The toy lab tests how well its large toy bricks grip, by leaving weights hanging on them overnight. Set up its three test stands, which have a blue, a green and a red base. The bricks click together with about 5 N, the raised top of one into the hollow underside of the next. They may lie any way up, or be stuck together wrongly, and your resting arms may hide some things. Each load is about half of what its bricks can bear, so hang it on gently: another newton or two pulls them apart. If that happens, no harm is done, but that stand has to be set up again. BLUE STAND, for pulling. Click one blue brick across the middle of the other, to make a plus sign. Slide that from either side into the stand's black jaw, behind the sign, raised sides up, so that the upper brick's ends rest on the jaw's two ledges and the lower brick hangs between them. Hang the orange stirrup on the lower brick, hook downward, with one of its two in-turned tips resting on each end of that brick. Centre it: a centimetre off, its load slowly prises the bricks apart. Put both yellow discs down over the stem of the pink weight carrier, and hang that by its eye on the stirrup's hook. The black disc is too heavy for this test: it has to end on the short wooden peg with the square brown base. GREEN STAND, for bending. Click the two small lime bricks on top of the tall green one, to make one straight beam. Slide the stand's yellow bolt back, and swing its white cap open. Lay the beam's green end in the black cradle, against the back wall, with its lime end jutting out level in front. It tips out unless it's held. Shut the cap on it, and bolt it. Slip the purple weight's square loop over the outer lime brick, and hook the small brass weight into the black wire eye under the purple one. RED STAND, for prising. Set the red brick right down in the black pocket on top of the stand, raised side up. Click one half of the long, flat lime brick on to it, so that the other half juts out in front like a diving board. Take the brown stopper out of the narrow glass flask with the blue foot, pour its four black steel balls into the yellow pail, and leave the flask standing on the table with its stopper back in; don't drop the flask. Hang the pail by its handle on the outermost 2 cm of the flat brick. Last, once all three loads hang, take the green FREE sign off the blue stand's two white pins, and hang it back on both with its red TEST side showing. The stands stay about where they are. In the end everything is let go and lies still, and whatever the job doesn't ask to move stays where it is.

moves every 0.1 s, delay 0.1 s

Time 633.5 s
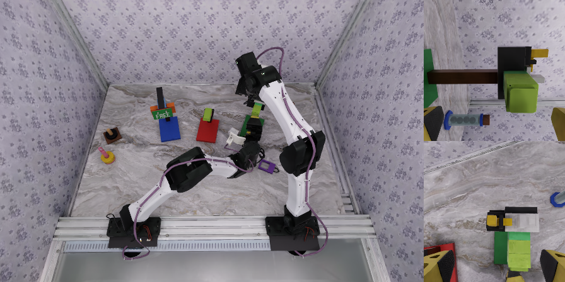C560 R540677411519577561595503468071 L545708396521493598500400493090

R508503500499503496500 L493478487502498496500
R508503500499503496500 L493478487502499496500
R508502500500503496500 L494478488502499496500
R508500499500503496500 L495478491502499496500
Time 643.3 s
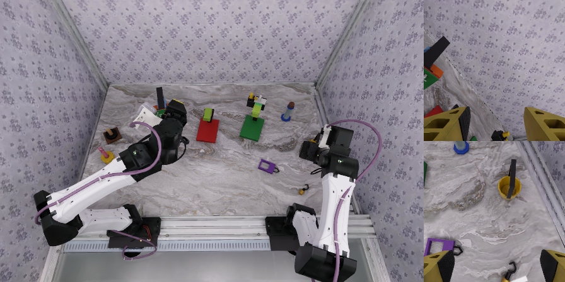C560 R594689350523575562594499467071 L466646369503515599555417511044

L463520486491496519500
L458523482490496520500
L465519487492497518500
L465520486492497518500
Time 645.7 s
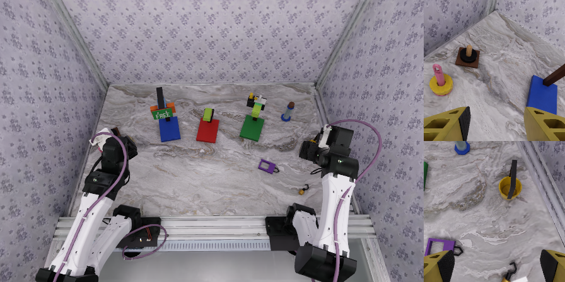C560 R594689350523575563594499467071 L413685356476554581585472544044

L477537512490506505500
L477540510490508505500
L478537508491509504500
L478534506493510503500
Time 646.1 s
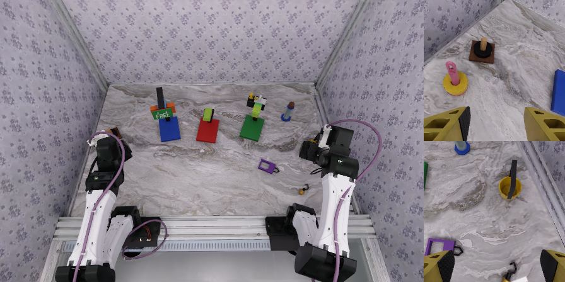C560 R594689350523575563594499467071 L403698357473562574586481548044

L478532504494510503500
L478532501496511503500
L480530499497511503500
L480528498498511503500
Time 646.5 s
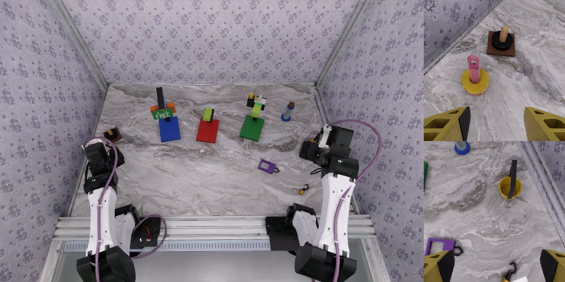C560 R594689350523575563594499467071 L393708354472566570586486548044

L484524500499511503500
L486521502500510503500
L494513505501510502500
L495510507502509502500
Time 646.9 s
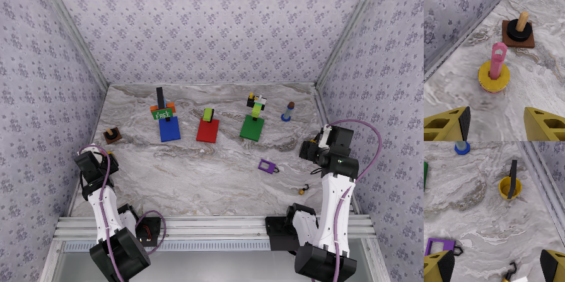C560 R594689350523575563594499467071 L387714352473567569588488546044

L495510509502507502500
L495505507502505504500
L497499506502503506500
L498495504502503506500
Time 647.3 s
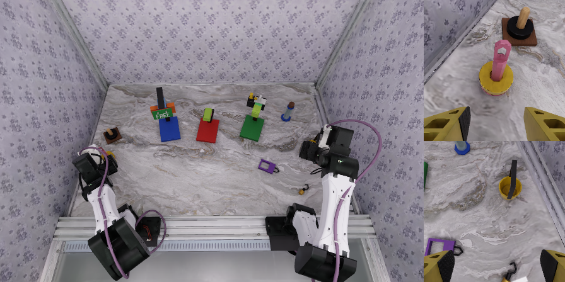C560 R594689350523575563594499467071 L385717354475566570590490542044

L497498505501502505500
L496504506500502503500
L496508507499502502500
L496511507
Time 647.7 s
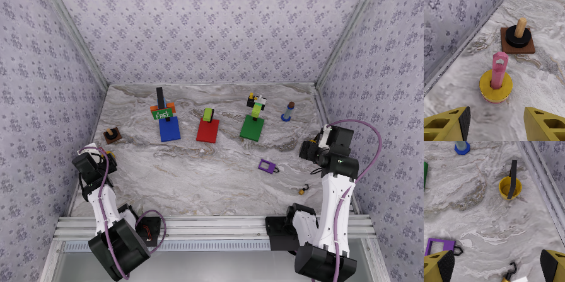C560 R594689350523575563594499467071 L384715355473563573591492541044

L496511506
L497510504
L498506503
L499505502
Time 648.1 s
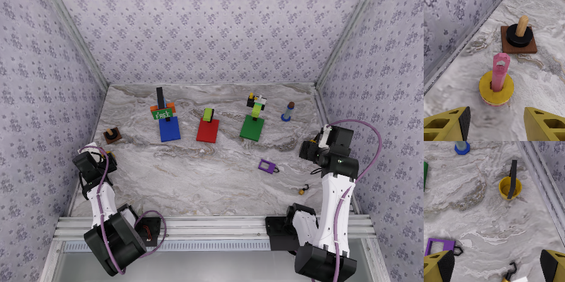C560 R594689350523575563594499467071 L384716356473564572591492541044

L499507501
L499508501
L499508501
L500508500
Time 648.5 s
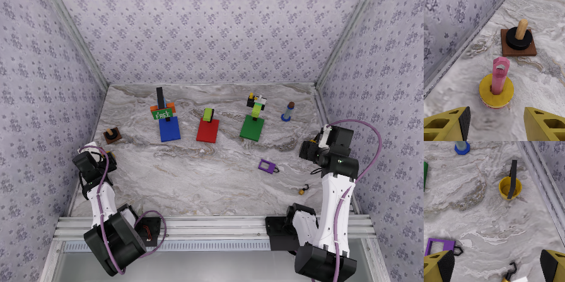C560 R594689350523575563594499467071 L384716357473563573591492541044

L500508500
L500508500
L500508500
L500508500
L500508500
L500507500
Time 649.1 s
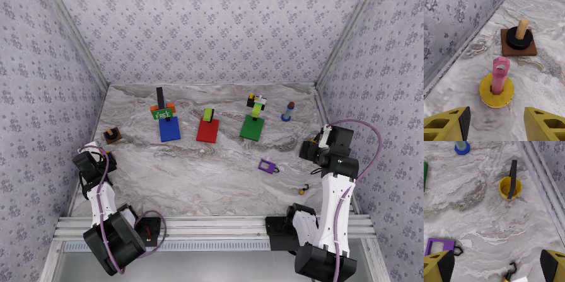C560 R594689350523575563594499467071 L384717357473564572591492541044

L500505500
hold
hold
hold
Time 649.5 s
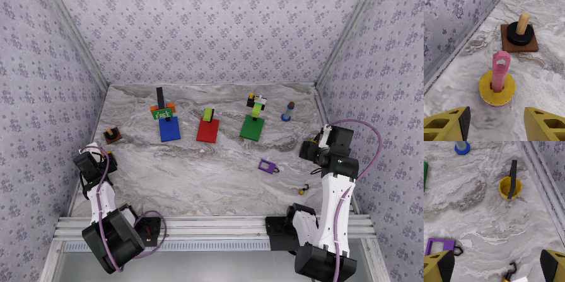C560 R594689350523574563594499467071 L384718357474565572591493540044

hold
hold
L498508505499502502500
L496515510498504503500
L495517513498505504500
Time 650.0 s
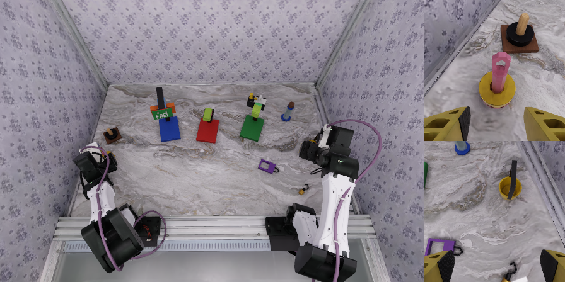C560 R594689350523574563594499467071 L383720358474565571592494539044

L494513514499505505500
L493506516502504505500
L492502519504503505500
L492503518504502504500
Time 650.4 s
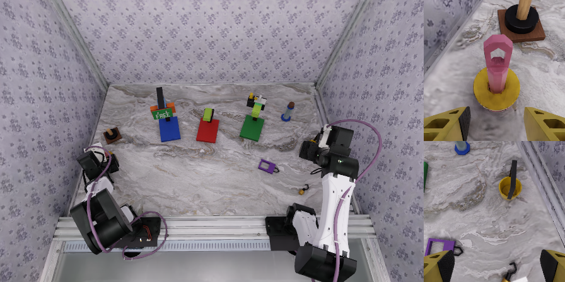C560 R594689350523574563594499467071 L382727360476568569594497535044

L492501517505501504500
L492499515505500503500
L494496511505500503500
L495497509504500502500
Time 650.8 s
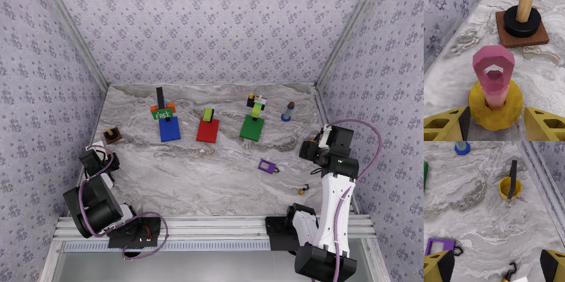C560 R594689350523574563594499467071 L381730365476566571594498534044

L495498509504500502500
L496502509503500501500
L496503509
L496500508503500501500
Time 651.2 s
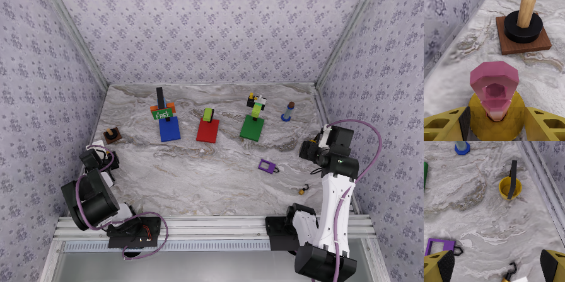C560 R594689350523574563594499467071 L380731367475565572594499533044

L497499505
L498499503
L499499502501500500463
L499500501500500500463
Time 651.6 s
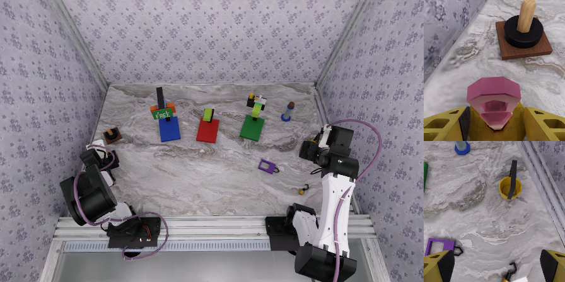C560 R594689350523574563594499467071 L379731368475563574594500533024

L500500501500500500483
L500501500499499499492
L500501500499499499492
L500501500499499499492
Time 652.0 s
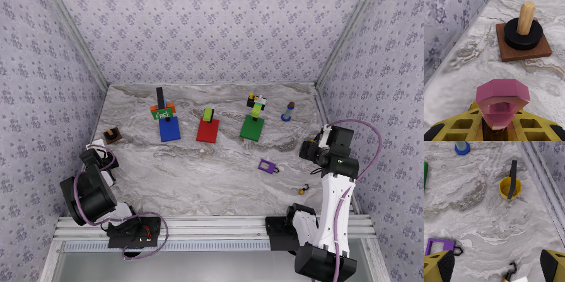C560 R594689350523574563594499467071 L379730369474562574594500533016

hold
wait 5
L496490505503500501490
L493478511506500504490
L493467510506500504490
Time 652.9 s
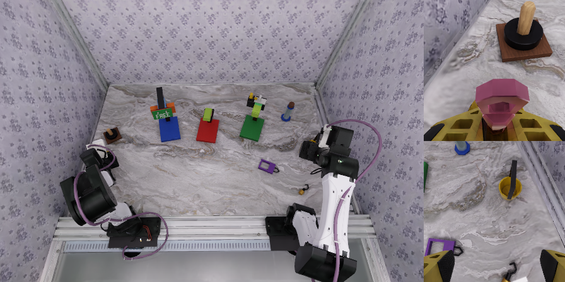C560 R594689350523574563594499467071 L379730369474562574594500533016

L493457510506500503490
L494448509506500503490
L494443509507500503490
L496450506505500502490
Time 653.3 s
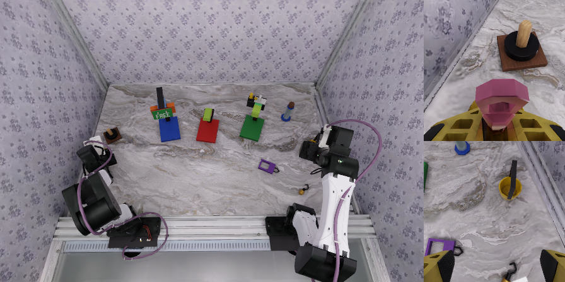C560 R594689350523574563594499467071 L378721370473561575594501533016

L498458503504500501490
L505466502503499499490
L511469502504498497490
L521479498502498495490
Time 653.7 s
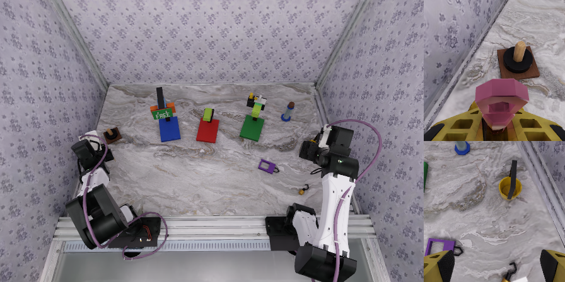C560 R594689350523574563594499467071 L380715369474563573594500534016

L527487494501497494490
L521490494501497495490
L523492491500496495490
L527496488499495494490
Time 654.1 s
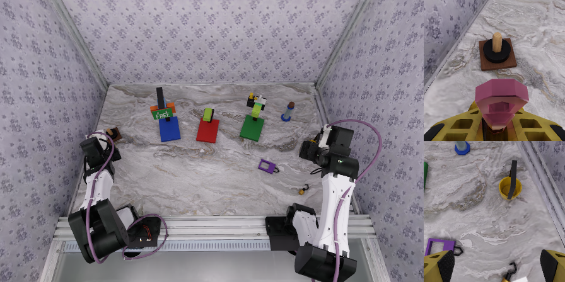C560 R594689350523574563594499467071 L389714367478566572594495533016

L523495490500496496490
L524498486500495496490
L525503481499493495490
L519503483499494496490
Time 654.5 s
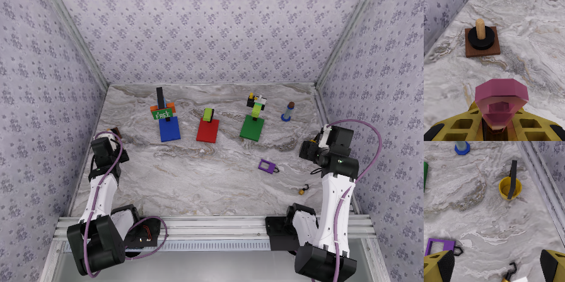C560 R594689350523574563594499467071 L400714364481570569594493533016

L519503480499494497490
L518504477499492497490
L523507473498492497490
L524508471498492497490
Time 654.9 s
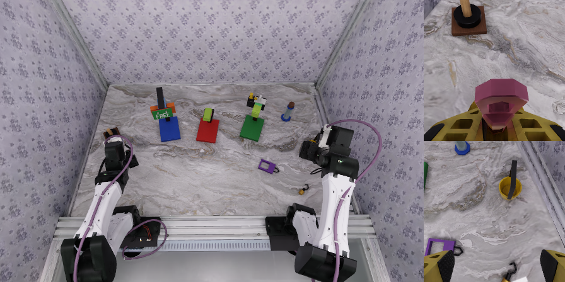C560 R594689350523574563594499467071 L411716358484572567594491532016

L517508472498490498490
L513509472498489499490
L509502477499488500490
L508496482501488501490
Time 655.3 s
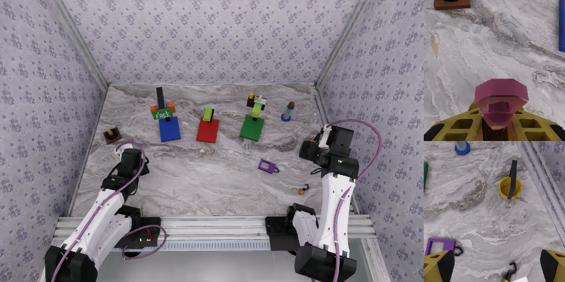C560 R594689350523574563594499467071 L421719350485576564594491533016

L507493486502488502490
L506490489504488502490
L507486494506488502490
L507484496508489503490
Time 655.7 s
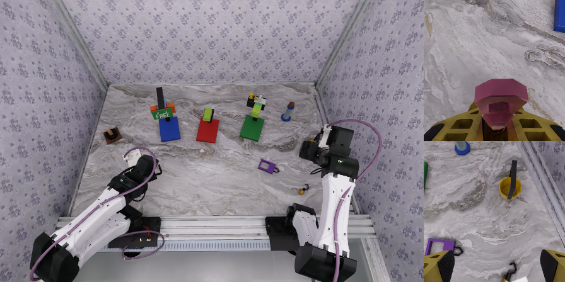C560 R594689350523574563594499467071 L426720346483576562594492535016

L508482499509490503490
L507481501510491503490
L508480505511492503490
L510480508512493503490
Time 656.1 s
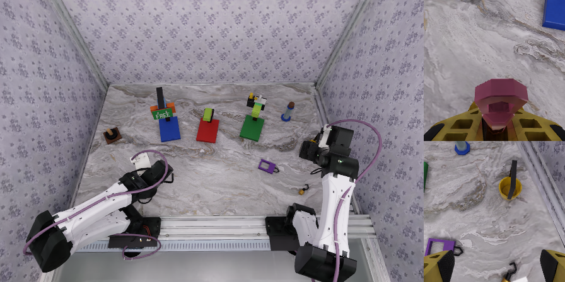C560 R594688350523574563594499467071 L433719344480574564593494536016

L516480514514495501490
L521480520515495498490
L519482527514495498490
L517483532513495499490
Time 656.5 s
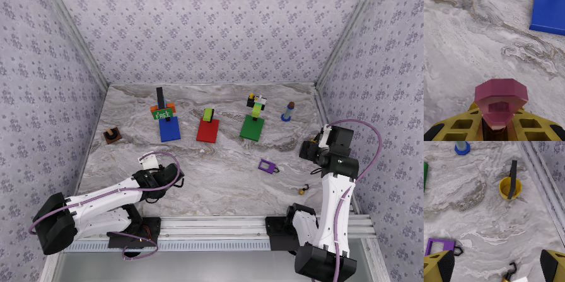C560 R594688350523574563594499467071 L439719347478570568593495536016

L518488536510497498490
L519493539507499497490
L515493545507499497490
L514493548507501497490
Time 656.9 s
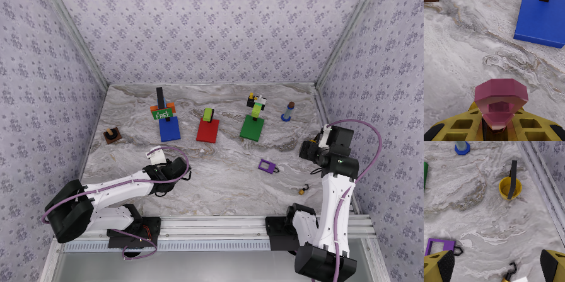C560 R594688350523574563594499467071 L444721355477568570592493538016

L512492549508502498490
L511492548508502498490
L506498540507502500490
L502503531505502501490
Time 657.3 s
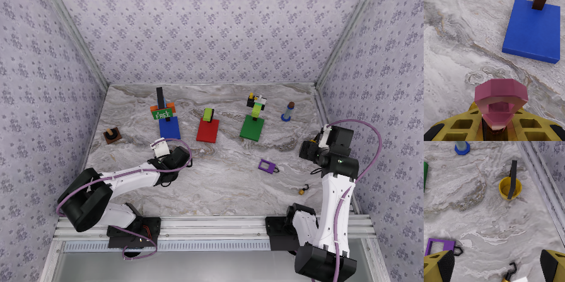C560 R594688350523574563594499467071 L445724366477567571593493537016

L501500522505502501490
L500502516504501500490
L499505512504500500490
L497510509503499500490
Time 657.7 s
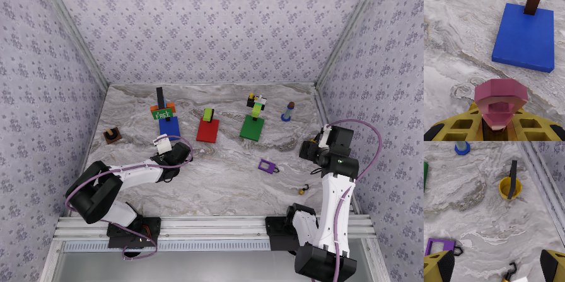C560 R594688350523574563594499467071 L447726371478565573593492535016

L495513506
L495508505
L495505506503499500490
L496504506503499499490
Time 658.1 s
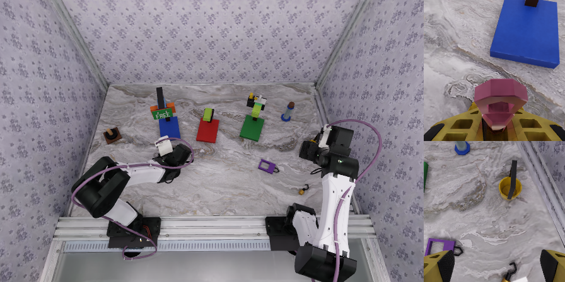C560 R594688350523574563594499467071 L447730371478565573594493534016

L495505505
L494504504
L494502504
L492502500501498504490
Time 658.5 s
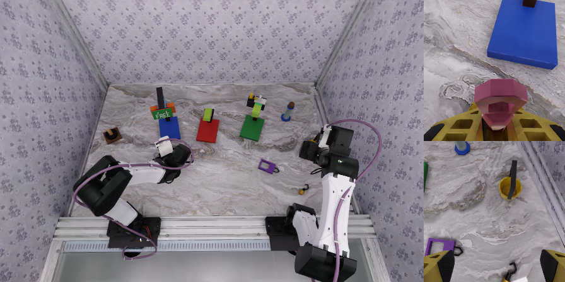C560 R594688350523574563594499467071 L447730372479564574594491534016

L491502497500498507490
L490502496500498507490
L489502496500498507490
L490502497499498506490
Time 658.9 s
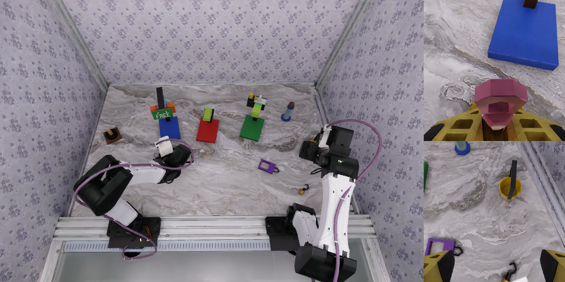C560 R594688350523574563594499467071 L447730372478564574594492534016

L490502497499498506490
L490502497499498506490
L490502497499498506490
L490502497499498506490
L491502497499498505490
L493502497499499504490
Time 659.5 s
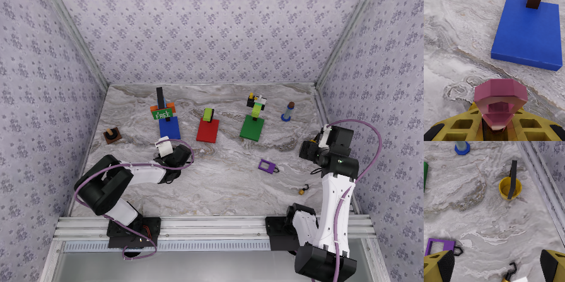C560 R594688350523574563594499467071 L446731371476563574593495535016

L495501498
L496501498
L496501499
L497501499
L497501499
L497501499
L497501499
L497501499
L497501499
L497501499
L498501499
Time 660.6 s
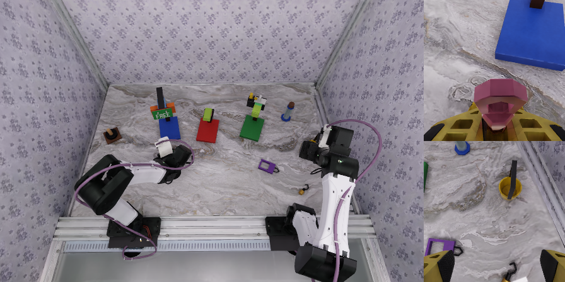C560 R594688350523574563594499467071 L445731371474563573593496536016

L499501499
hold
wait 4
R497499499499498500500 L499502498500500501528
R493498499497497501500 L498504497499500501528
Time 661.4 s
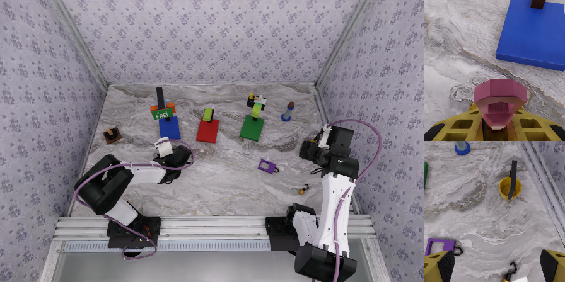C560 R594688350523574563594499467071 L444731371474563573593497536023

R488503502493491499500 L498503498499500500520
R485509504488485497500 L500502499
R487519503483483494500 L502501500
R491521501481483491500 L504500501
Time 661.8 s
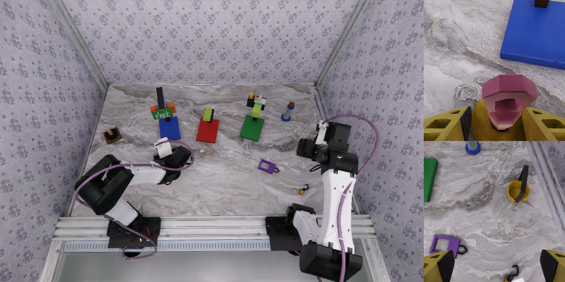C560 R590688353517576562597497477071 L444731370473562573593499536042

R491520499482481490500 L503500501
R490518498483480490500 L503500501
R487517498483479491500 L506494504502500496500
R485519498482478491500 L508488506503499494500
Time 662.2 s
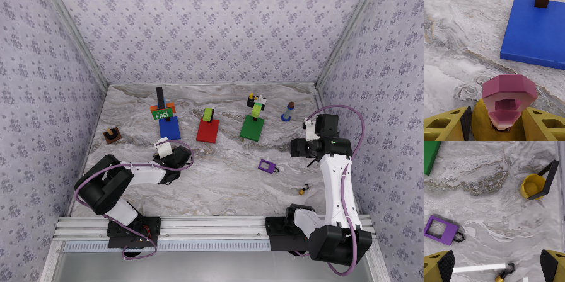C560 R585695356510586551599487501071 L444731370473562573593499536042

R485520497482478491500 L513480495503499494500
R486520495482478492500 L517472484503499494500
R486519493483478492500 L519470474502500496500
R485519493483478492500 L516473470501500498500
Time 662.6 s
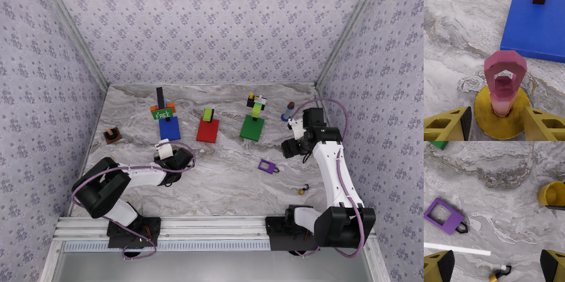C560 R580700359505591540595483526071 L447727365474563574594499534042

R484519491482477493500 L507483479
R484520490482477493500 L500489489500496498500
R485520489482477493500 L499489498501496496500
R484520486482477493500 L503487502503497495500
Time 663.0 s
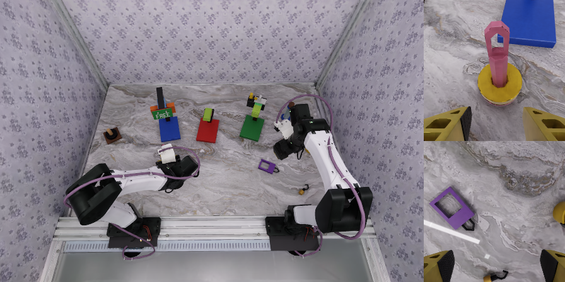C560 R574704360502595531587483547071 L448726360473563572594502533042

R484519485482477493500 L506487504503497494500
R485519484481476493500 L507486504504497494500
R486519483481476493500 L507486505504498494500
R487519482481476493500 L507487505504498494500
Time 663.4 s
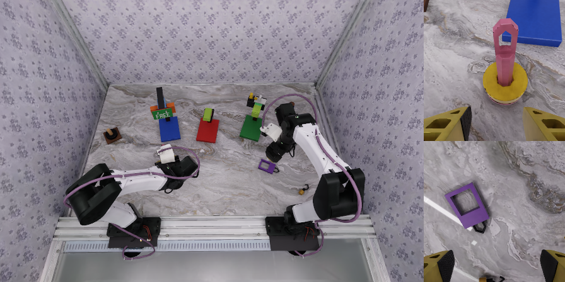C560 R566711361500598518570487570071 L447726359472564572594503534042

R487519479481476493500 L507487505504498494500
R488519478480477493500 L507487505504498494500
R493521479483481493500 L507488505503498494500
R499521480486485494500 L508488505503498494500
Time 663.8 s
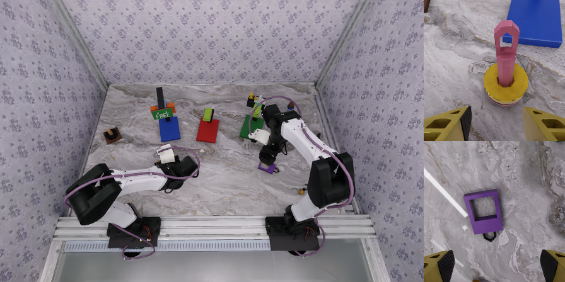C560 R560717360501600506551494586071 L447726359471563572594503534042

R503519481489489495500 L508488505503499493500
R505517482490492495500 L508488505503499493500
R508518483491495496500 L508488505503499493500
R511518484492498496500 L508488505503499493500
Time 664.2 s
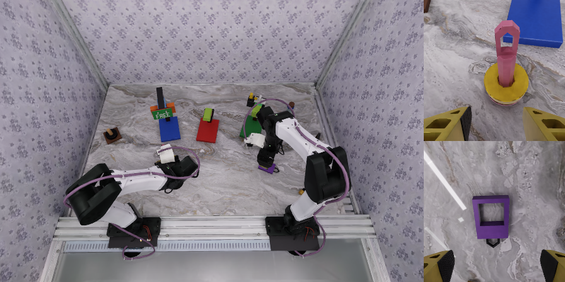C560 R559719359501600503544497590071 L447726359471563572594503534042

R513517485493500496500 L509488505503499493500
R513517485493501496500 L509488505503499493500
R514517486494501497500 L509488505503499493500
R515516486494502497500 L508488505503499493500
